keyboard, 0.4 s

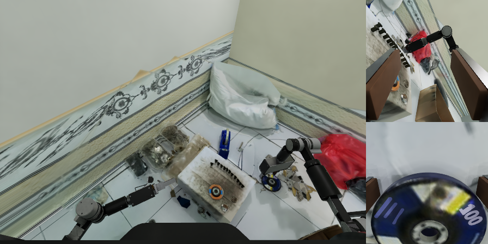R 464 922 427, 0 100 0, 97 0 23, 74. L -52 693 294, 90 1 43, 19 -90 -38, 38. Base. Camera 941, -1 75 67, 100 1 0

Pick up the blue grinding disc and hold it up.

R> d14 s16 e10 x1
